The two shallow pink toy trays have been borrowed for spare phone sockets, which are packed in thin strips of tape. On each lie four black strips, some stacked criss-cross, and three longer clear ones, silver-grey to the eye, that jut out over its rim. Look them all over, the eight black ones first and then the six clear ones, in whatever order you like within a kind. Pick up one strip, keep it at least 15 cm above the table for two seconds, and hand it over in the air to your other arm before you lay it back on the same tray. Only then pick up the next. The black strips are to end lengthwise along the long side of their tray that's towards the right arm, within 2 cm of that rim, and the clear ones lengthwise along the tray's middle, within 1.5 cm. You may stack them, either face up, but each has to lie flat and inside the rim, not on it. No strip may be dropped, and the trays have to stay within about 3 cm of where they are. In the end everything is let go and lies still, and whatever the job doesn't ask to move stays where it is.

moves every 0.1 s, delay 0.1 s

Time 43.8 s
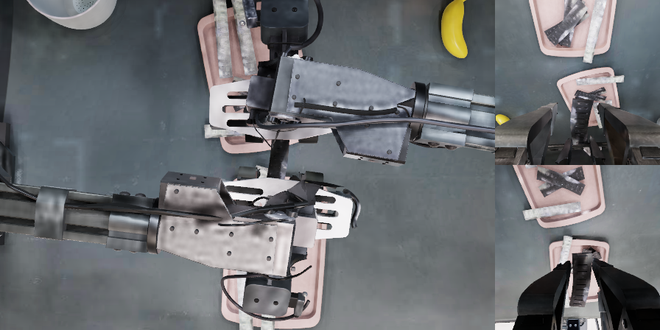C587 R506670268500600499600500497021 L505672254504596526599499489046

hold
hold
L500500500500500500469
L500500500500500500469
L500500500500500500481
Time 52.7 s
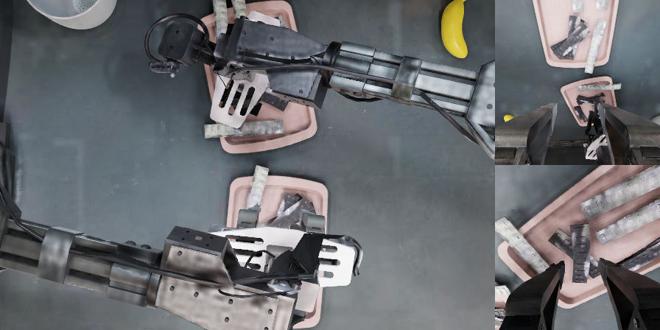C587 R497705287501600499537500593034 L505670243504595531599499490046

R500517498
R500518498
R501516498
R501513498
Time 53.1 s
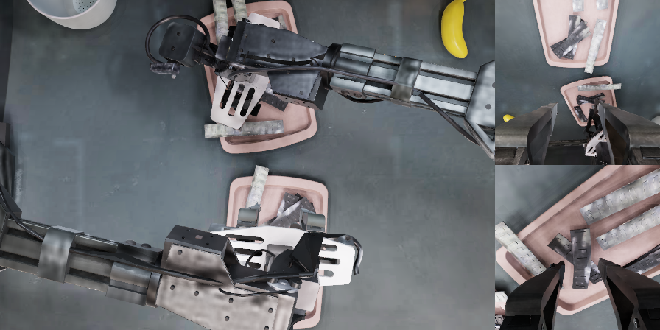C587 R496708288499600500537500593034 L505670243504595531599499490046

R502512498
R501511498
R501511498
R501511498
R500508498
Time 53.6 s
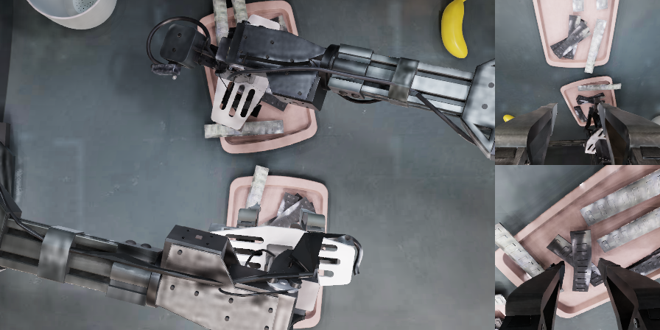C587 R497709287501600499537500593034 L505670243504595531599499490046

R500504499
hold
hold
hold
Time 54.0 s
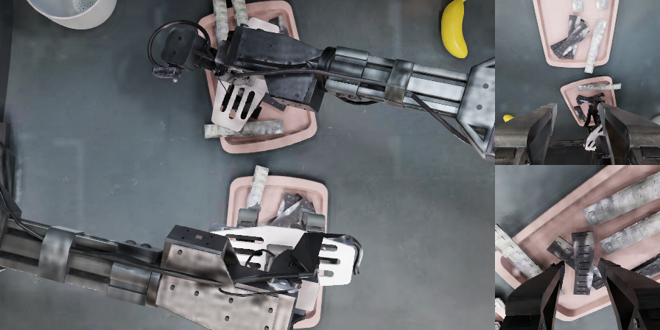C587 R497711287501600499537500593034 L505670243504595531599499490046

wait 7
R500500500501500500480
R500500500501500500480
R500499500500500501489
R500499500500500500494
